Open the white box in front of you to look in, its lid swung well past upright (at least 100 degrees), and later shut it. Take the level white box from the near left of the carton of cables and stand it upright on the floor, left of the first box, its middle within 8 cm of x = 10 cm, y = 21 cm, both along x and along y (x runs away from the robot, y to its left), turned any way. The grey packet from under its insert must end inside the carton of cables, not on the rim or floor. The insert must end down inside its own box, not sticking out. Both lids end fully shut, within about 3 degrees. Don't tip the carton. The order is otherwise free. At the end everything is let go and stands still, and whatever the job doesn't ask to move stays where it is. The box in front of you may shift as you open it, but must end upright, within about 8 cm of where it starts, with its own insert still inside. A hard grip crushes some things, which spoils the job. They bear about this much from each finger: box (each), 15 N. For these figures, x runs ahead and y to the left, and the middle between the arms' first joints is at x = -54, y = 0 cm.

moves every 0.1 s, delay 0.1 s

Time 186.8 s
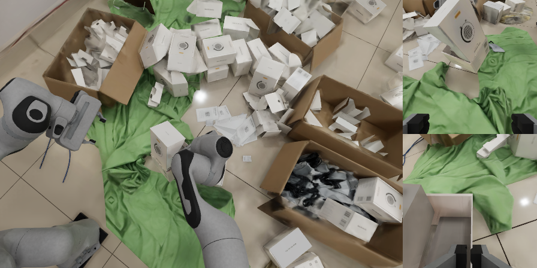C571 R486732318454584527576522561003e519657190 L405690319555582484472500404078e370606215

R500513524510508502500
R501517525511508502500
R503524521510505500500
R505520521511505498500
R505521522511505498500
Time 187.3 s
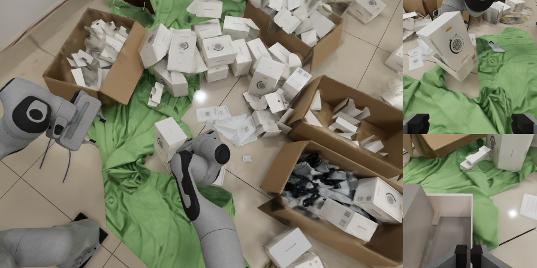C571 R488740329458578546582512556003e518669194 L405690319555582484472500404078e370606215

R502518514507504499500
R501513510505502499500
R502509508504502499500
R502512508505502499500
R500513507504502499500
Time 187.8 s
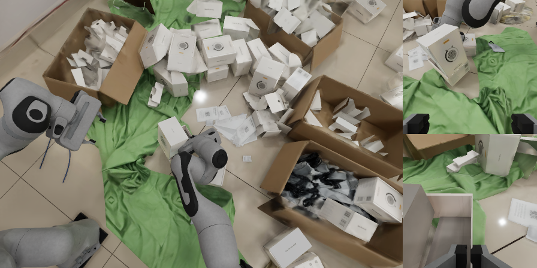C571 R490749334462574556585504553003e517681196 L405690319555582484472500404078e370606215

R499507505503501499500
R500504503
R500506501501501499500
R499507501501501499500
R499507501502501498500
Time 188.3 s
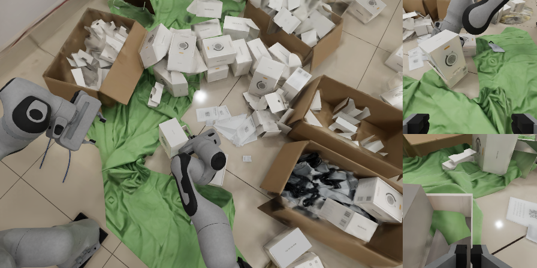C571 R490753336463573558585502552003e516687196 L405690319555582484472500404078e370606215

R499506501
R500504500
R499501500
hold
hold
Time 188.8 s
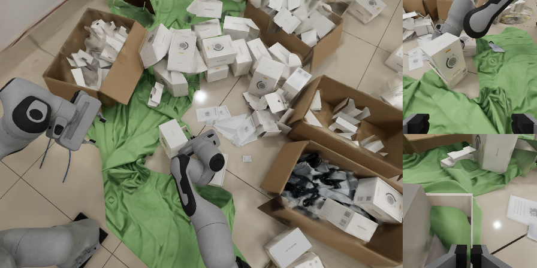C571 R490755336464572559586500552003e516689196 L405690319555582484472500404078e370606215

hold
hold
hold
hold
hold
